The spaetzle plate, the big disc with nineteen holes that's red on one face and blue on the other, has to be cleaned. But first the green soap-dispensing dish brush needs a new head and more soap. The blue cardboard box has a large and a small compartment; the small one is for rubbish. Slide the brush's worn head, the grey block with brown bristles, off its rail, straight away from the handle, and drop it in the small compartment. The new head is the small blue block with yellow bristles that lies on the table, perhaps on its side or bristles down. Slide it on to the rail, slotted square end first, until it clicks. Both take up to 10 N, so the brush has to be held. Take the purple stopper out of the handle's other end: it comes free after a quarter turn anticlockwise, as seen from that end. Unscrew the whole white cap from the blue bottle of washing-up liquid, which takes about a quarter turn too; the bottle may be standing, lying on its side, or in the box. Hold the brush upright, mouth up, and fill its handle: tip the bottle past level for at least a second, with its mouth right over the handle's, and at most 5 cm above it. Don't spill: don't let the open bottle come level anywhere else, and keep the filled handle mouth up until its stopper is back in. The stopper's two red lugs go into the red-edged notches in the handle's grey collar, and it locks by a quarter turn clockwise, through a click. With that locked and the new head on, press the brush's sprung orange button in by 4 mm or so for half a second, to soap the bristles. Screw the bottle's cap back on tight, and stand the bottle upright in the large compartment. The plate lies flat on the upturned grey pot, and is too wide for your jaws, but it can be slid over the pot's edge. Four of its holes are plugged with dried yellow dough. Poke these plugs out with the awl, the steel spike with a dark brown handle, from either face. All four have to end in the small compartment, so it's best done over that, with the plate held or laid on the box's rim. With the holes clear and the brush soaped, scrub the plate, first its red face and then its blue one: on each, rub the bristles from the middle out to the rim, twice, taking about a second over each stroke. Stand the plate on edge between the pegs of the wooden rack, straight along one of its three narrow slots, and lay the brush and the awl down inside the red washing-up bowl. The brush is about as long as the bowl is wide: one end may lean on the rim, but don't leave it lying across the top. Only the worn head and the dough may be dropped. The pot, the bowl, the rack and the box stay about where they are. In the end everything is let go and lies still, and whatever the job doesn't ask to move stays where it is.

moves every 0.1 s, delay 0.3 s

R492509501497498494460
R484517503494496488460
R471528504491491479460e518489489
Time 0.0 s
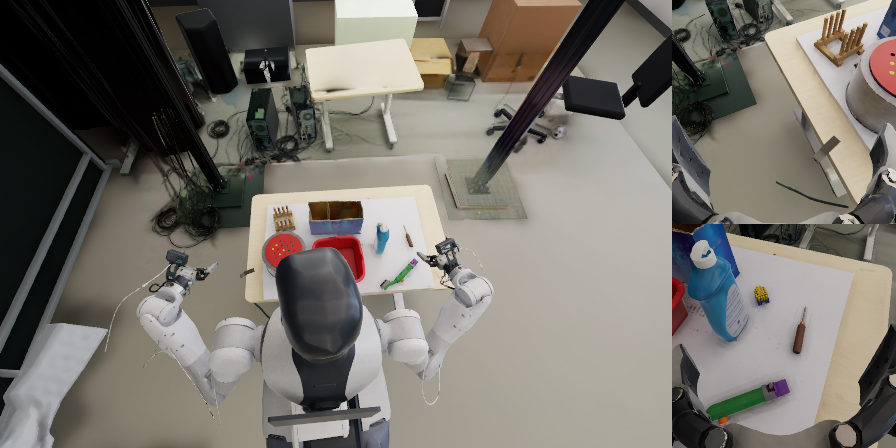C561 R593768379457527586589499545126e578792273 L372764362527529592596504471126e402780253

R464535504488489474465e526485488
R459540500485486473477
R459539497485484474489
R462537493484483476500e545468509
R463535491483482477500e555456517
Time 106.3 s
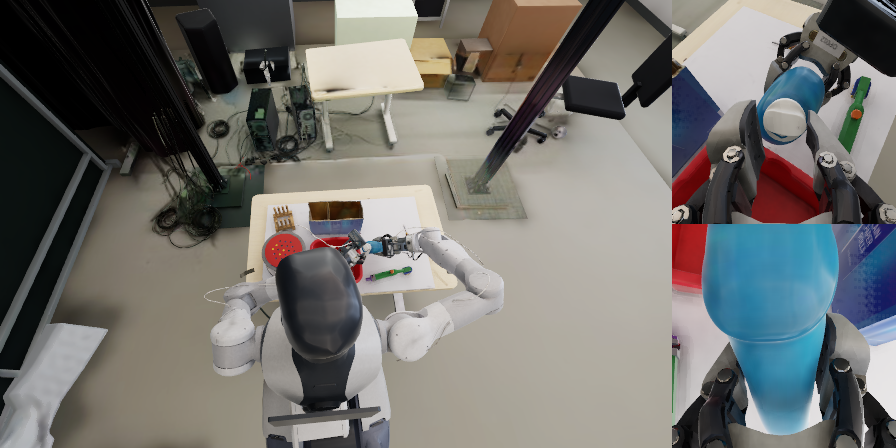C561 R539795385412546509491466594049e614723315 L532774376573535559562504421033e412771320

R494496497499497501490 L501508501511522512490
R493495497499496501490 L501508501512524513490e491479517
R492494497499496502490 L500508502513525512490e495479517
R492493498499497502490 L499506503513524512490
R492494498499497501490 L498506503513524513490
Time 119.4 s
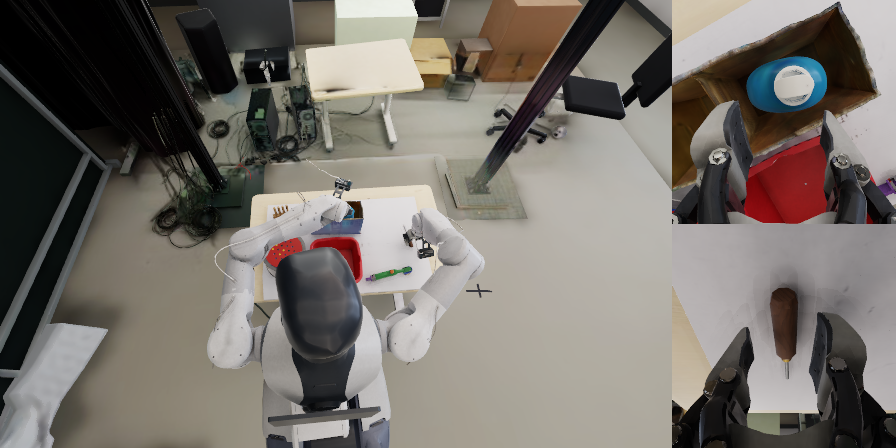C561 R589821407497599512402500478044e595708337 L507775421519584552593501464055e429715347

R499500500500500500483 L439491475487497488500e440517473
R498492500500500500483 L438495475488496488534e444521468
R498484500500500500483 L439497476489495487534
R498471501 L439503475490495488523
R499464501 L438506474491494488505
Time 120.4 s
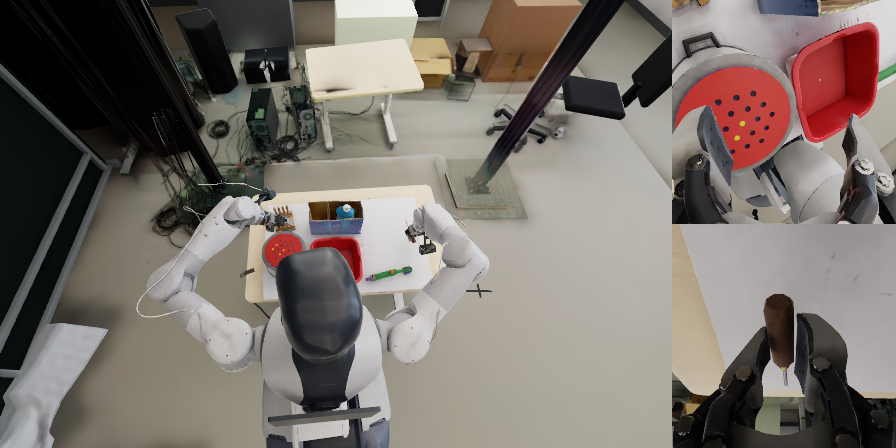C561 R588811407498599512402501479018e595703334 L447768396549584522587453486089e372723319

R498499499e503502498 L461546467493488488500
Re503503498 L475552467493489489500
R497499500 L483556468493489489500
R497499500 L495544474494492491500
R498500500 L497534482495494495500
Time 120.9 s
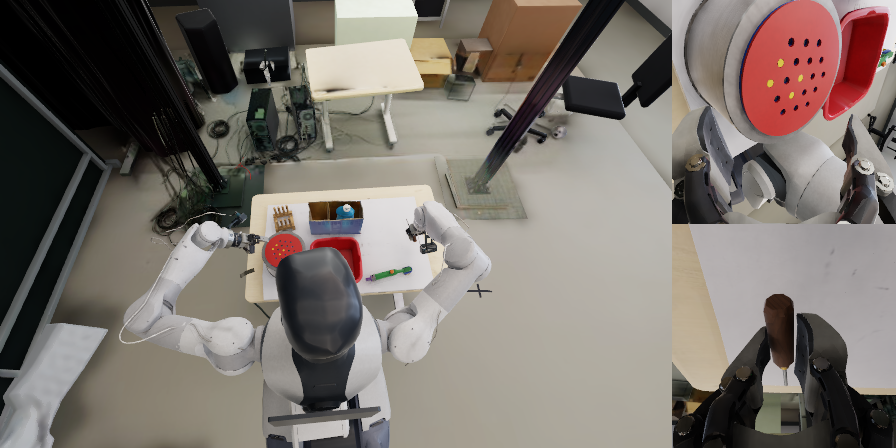C561 R588809407498599513402501479018e596702333 L423783382564574521575434506089e361727295

R498500500 L500516492498497498500
R498500500 L499507496
R498499500
R498499500
hold
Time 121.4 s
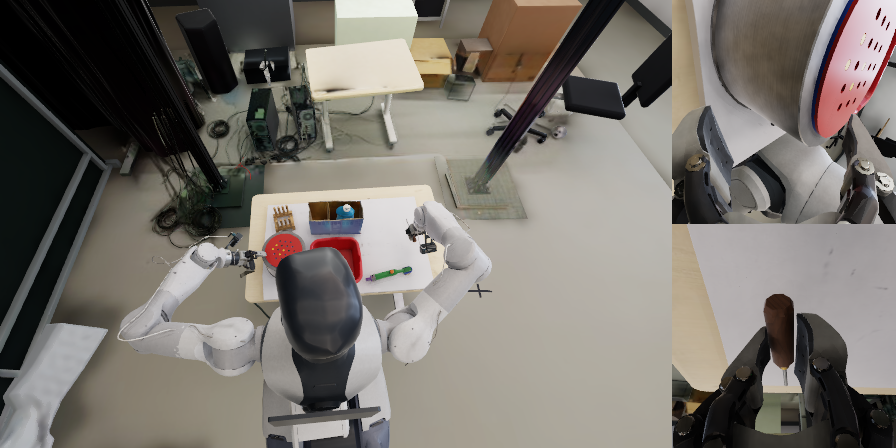C561 R588809407498599512402501479018e596702333 L419801372569568524565426521089e359728287

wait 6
L506506503
L512512506499499501500
L511514504
L506513501
L499512500
L497511498
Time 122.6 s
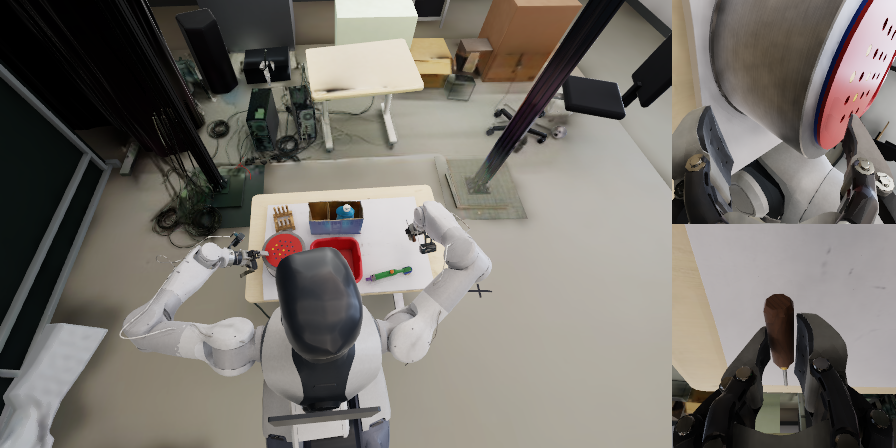C561 R588809407498599512402500479018e596702333 L422804373569568525565427522089e360730289

L489509495
L481508491
L475507489
L475507489
L476507489
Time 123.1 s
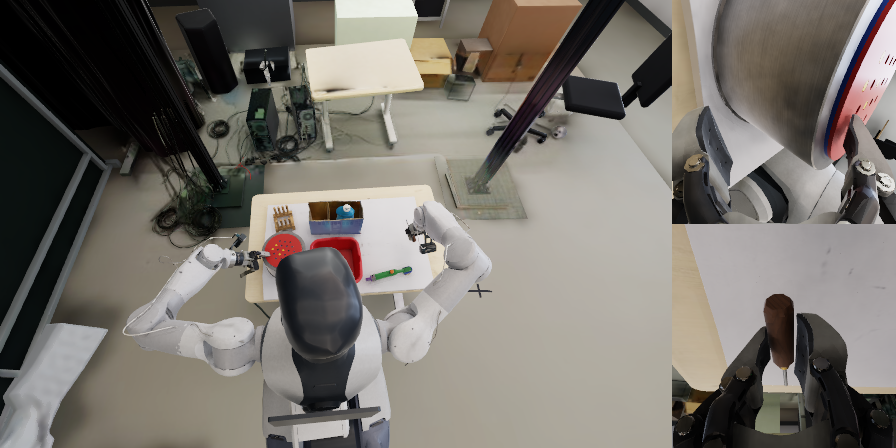C561 R588808407498599512402500479018e596702333 L421807373570567525564426520090e360731289

L476507488
L477505488
L478504489
L487495493500500497500
L496487497502500494500
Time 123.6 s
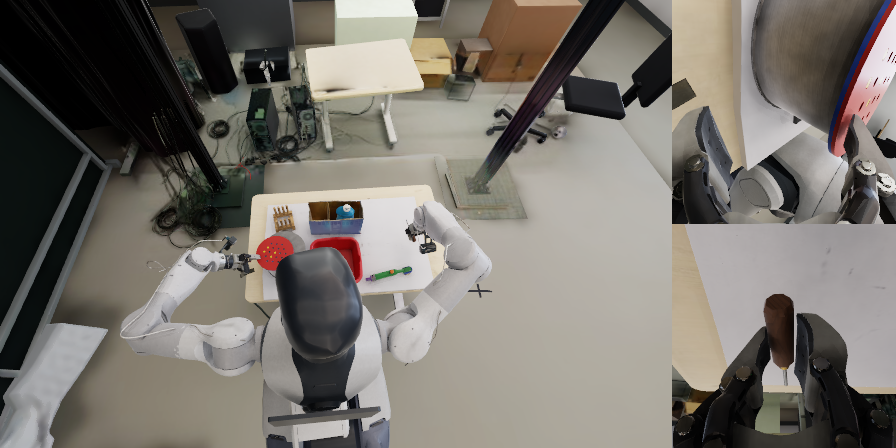C561 R588808407498599512402500479018e596702333 L411807370570567525564426521091e359728286

L503487500506500485500
L506489502508500478500
L505496501508500476460
L505497501508500476460
L505498501508499477472e510536508
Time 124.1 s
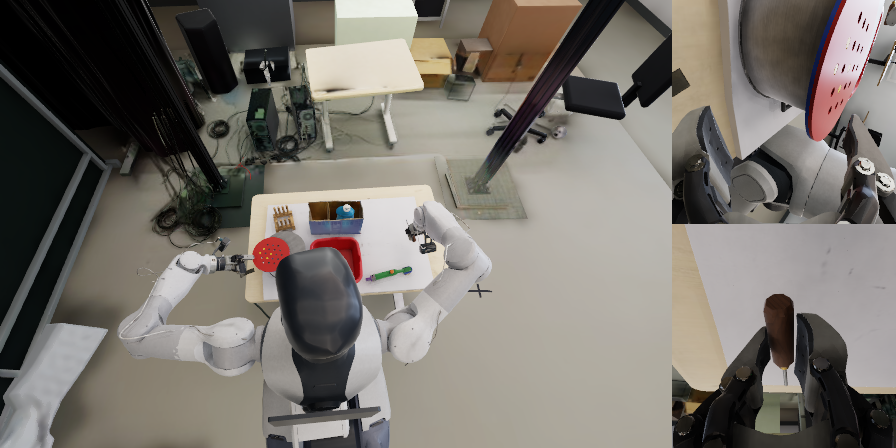C561 R588808407498599512402500479018e596702333 L408801369580553529551415516090e359728284

L505498502508499477491e514540508
L504497502506499482500
L503500502504500488500
L501499501503500494500
hold
